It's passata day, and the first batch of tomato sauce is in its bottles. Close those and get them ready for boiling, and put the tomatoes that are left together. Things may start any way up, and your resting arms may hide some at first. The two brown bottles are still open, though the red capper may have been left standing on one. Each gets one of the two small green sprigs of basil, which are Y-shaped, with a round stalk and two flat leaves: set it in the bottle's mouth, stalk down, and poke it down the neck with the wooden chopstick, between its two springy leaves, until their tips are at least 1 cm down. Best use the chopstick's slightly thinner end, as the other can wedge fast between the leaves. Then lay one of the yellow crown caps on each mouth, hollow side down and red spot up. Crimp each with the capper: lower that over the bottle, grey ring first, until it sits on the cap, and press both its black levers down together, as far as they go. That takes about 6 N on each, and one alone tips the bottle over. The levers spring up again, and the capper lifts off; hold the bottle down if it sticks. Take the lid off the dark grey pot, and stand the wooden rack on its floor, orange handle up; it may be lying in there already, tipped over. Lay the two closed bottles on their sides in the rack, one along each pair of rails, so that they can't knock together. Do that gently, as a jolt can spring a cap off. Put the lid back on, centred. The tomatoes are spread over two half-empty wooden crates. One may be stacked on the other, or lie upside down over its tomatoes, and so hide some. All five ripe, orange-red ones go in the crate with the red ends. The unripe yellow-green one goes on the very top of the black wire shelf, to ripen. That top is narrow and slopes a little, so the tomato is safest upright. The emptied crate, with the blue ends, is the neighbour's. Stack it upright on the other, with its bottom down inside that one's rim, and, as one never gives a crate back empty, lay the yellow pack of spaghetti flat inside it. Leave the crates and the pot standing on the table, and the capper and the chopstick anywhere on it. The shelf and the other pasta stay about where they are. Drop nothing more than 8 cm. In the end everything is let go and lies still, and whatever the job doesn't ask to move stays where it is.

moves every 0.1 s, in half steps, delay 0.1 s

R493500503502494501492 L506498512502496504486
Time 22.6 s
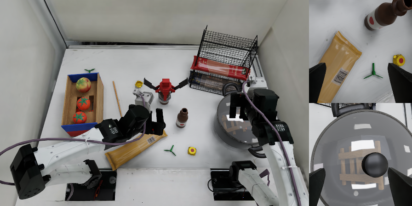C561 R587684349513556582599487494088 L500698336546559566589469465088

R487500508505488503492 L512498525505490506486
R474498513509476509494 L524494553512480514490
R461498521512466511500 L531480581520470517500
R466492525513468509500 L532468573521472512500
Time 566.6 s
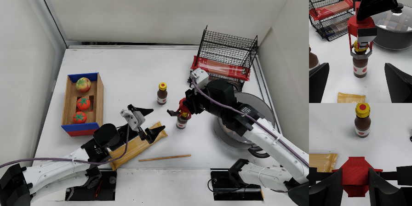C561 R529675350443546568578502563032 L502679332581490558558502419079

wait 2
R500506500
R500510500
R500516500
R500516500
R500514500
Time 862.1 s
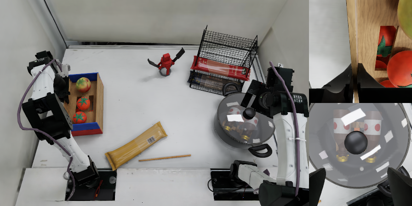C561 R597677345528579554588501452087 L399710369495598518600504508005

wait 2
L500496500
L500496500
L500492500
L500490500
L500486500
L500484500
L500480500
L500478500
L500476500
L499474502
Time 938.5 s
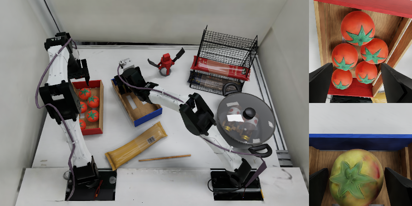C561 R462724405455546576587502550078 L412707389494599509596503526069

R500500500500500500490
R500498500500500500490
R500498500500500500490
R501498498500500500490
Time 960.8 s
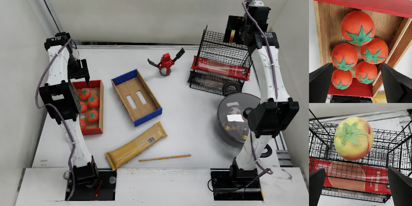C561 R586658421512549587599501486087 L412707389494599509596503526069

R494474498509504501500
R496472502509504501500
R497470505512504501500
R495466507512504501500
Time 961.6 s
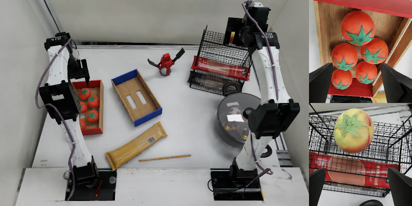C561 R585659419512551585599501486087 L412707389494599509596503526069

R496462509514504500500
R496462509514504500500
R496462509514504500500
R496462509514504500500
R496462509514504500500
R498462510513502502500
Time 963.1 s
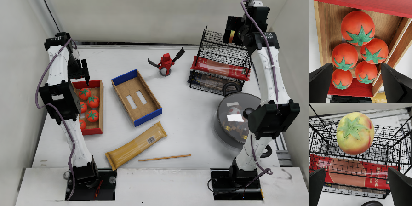C561 R585657419513549586599500485087 L412707389494599509596503526069

R501480508508502503500
R500482507508502503500
R500484507506502502500
R500486507506500502500
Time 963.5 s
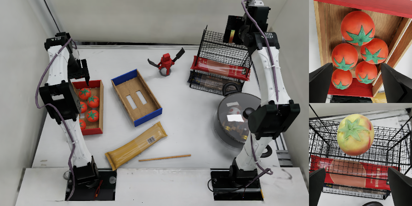C561 R585656419513548587599501485087 L412707389494599509596503526069

R501486506506500502500 L521498498499500502495
R500486507506500502500 L541496494497498500495
R500486507506500502500 L566494485497494500490
R501486506 L587490480496490499490
R501486506 L591480478498488499490
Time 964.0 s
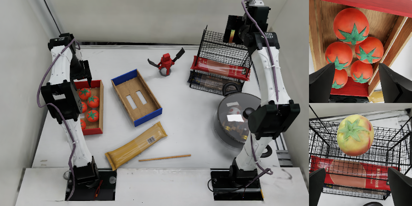C561 R585656419513548587599501485087 L417709387495600506596503527060

R501486506 L587466483504484501490
R501486506 L584464478504482501490
R501486506 L585466476502482501490
R501486506 L589470477500482500490
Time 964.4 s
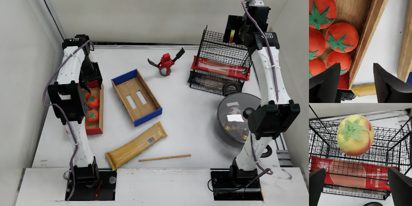C561 R585656419513548587599501485087 L431707385496600503595502531046

R501486506 L592474474497482500492
R501488506 L591474468497480500495
R499488504 L588474464497480500500
R499490504 L582474467497480500500
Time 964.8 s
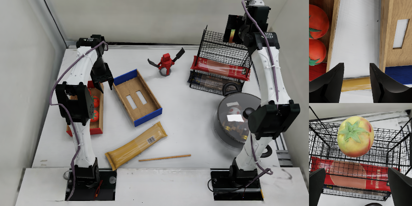C561 R585655419513547587599501485087 L445706383497600501593502537037

R500492503 L572476470498482499500
R500492503 L550480477498484499500
R500492503 L537490479500486500500
R499494502 L527500482500490500500
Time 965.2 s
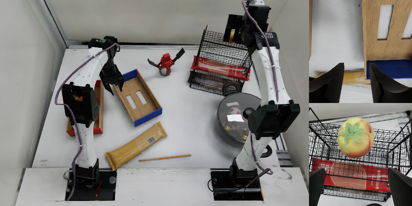C561 R585655419513546588599501485087 L456705380497600500591503542037

R502494501 L526504484500492500500
R502496501 L526504491503494500500
L522498496506496499500
R499496502 L516500499506496499500
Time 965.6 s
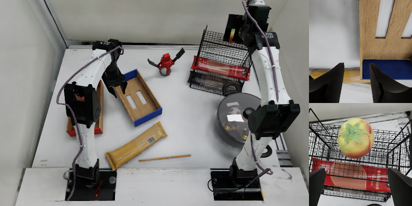C561 R585655420513546588599501485087 L459708378496600496589505545037

R499496502 L510500500507498497500
R499496502 L508502499507498497500
L507504497507500497500
R499496502 L507494500508500499500
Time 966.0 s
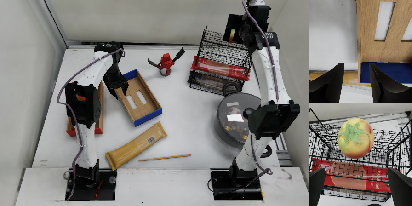C561 R585655420513546588599501485087 L460711377496600496589505546037

L506488502508500499500
L508482503508500499500
L507480500508500499500
L506480499506500499500
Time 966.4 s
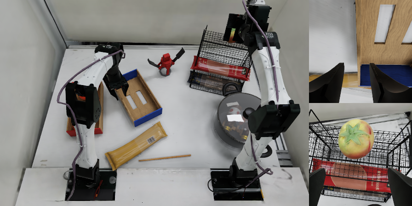C561 R585654420513546588599501485087 L460712378496600496589505546037

L506480499506500499500
L507480497506500499500
L507480497506500499500
L507480497506500499500
L507480497506500499500
L507480497506500499500
L506482499
L504488498
L501496498
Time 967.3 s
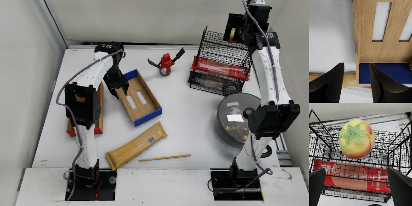C561 R584654420513546588599502485087 L461710378497600499589503546037

hold
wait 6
L498516499
L498530499
L496544502
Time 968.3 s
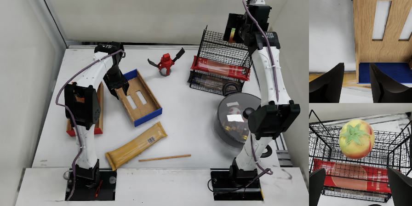C561 R584654420513546588599502485087 L461711377497600498588504547037

L496544509
L497538515506500499500
L496530517507498500500
L496526517506498499500
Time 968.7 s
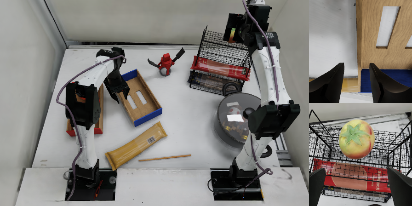C561 R584654420513546588599502485087 L461718376496600497588505546037

L495524514
L494522513
L495522511
L494522508
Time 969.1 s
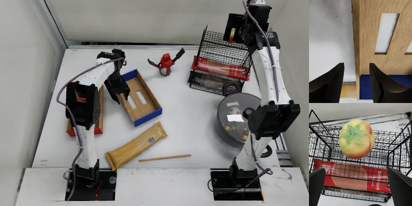C561 R584654420513546588599502485087 L461721377497600498588504547037

L496522509
L495520507
L494514508
L494510508
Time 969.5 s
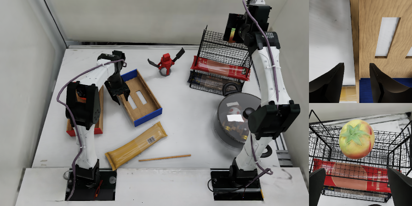C561 R584654420513546588599502485087 L461722377497600499588503547037

L493510507
L494510505
L494510505
L495510504
L495510504
L495510504
L493510503
L492510504
L492510504
L495508504
L495508504
L495508504
L494508505
L494508505
L495508504
L495508504
L495508504
L495508504
L498508503
L498508503
L498508503
L498508503
L498508503
L498508503
L496508502
L496508502
L499508502
L499508502
L497508500
L497508500
L497508500
L497508500
L497508500
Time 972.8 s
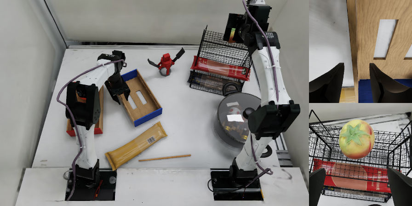C561 R584654420513546588599502485087 L461723378497600500588503547037

L497508500
L497506500
L497504500
hold
hold
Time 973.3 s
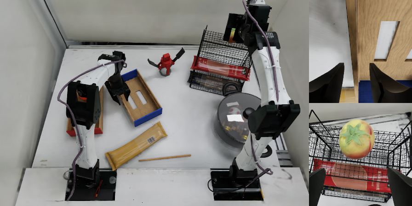C561 R584654420513546588599502485087 L461724377497600499588503547037

hold
L499500502500500500463
L499500502500500500463
L502500501500500500477
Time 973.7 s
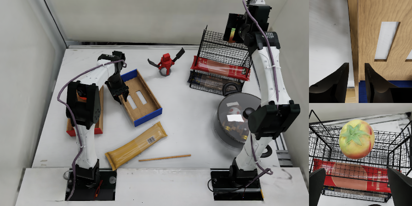C561 R584654420513546588599502485087 L461724377497600499588503547014

L502498501
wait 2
L500490500
L500480500
L500458500
L500434500
L504414501
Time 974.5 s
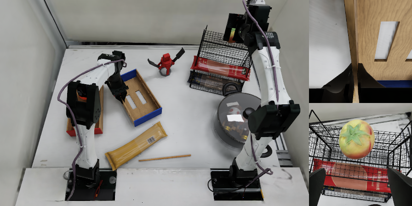C561 R584654420513546588599502485087 L460723377496600498588505547005

L508404499504502498496
L509416494
L509432487
L508452486
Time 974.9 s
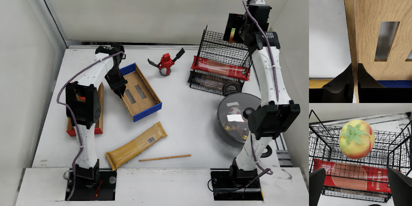C561 R584654420513546588599502485087 L460713379495600500588505547005

L506464487
L506470492
L508472496
L510472500505502496496
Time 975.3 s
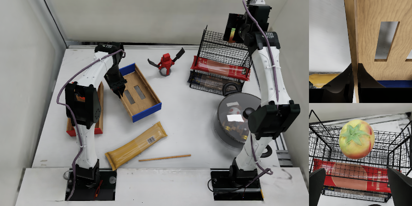C561 R584654420513546588599502485087 L459711377494600497588506547005

L512472501506502495496
L510472502506502495496
L509472501506500495496
L510472502506502495496
L512472501506502495496
L512472501506502495496
L512472501506502495496
L512472501506502495496
L512472501506502495496
L509474501506500495496
L509476501505500496496
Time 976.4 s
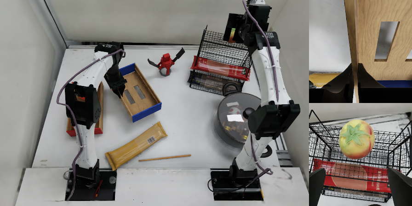C561 R584654420513546588599502485087 L459710378494600497588506547005

L508480499
L508480499
L508484499
L508484499
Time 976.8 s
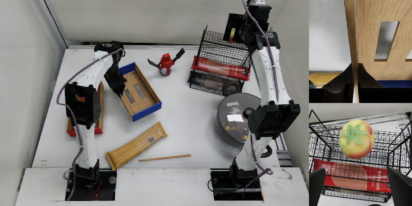C561 R584654420513546588599502485087 L460710378494600498588506547005

L507484500
L507484500
L507484500
L508486499
L508486499
L508486499
L492478497505502496496
L478468497505504496496
L451448493508510499496
L426430490513516499496
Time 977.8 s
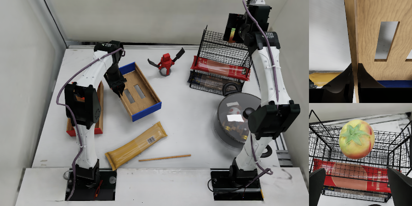C561 R584654420513546588599502485087 L459709378494600498589506546005

L406414488514518500496
L397408487516522501496
L398410485515524503496
L401416482512528504496
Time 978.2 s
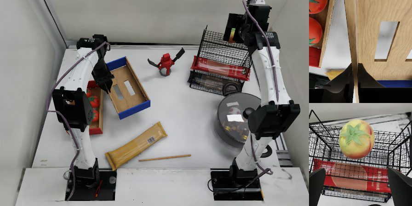C561 R584654420513546588599502485087 L445698377495600504591503542005

L403436478508528506496
L406450478504528505496
L430468478502524504496
L431490481498524503496
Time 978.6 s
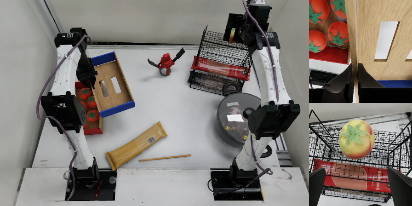C561 R584654420513546588599502485087 L431689375494599509594503534005

L429510482496524502496
L434516486494522501496
L427530486493522500496
L426540487490522500496
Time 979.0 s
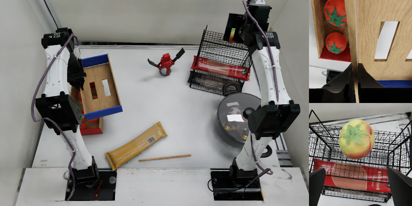C561 R584654420513546588599502485087 L420688373493599509596505526005

L432548489488522499496
L434550493488522499496
L441552498488520499496
L450554499487518498496
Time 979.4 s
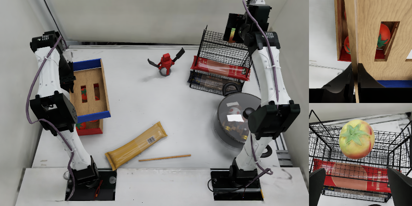C561 R584654420513546588599502485087 L409690371493599507598506519005

L458550497487516498496
L463546496488514499496
L473538496491510499496
L476534496491508499496
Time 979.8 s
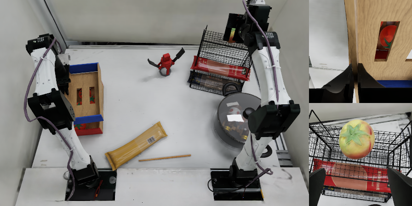C561 R584654420513546588599502485087 L403694371493600504599506513005

L477536494490508498496
L477536494488506499496
L477538494488506499496
L477536494488506499496
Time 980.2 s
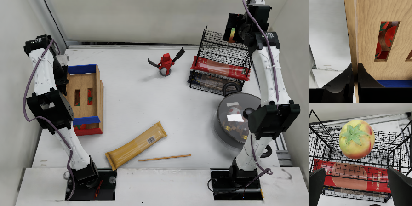C561 R584654420513546588599502485087 L401695370493600504599506510005

L479532495491506499496
L482530495491504499496
L486526495491504499496
L491524496493502500496
